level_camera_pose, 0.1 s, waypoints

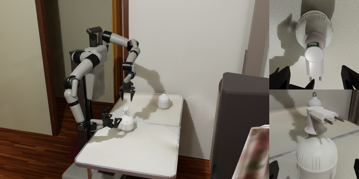R -130 771 1544, 64 4 77, 77 0 -64, 90. L -54 674 1636, -1 100 -3, 97 0 -24, 61. Camera 914, 0 34 94, 100 0 0
R468693636564504577577500436090 L486669659499600497597500476061

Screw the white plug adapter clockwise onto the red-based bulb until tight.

R468693636564503577577499436089 L487665661499600497598500478062
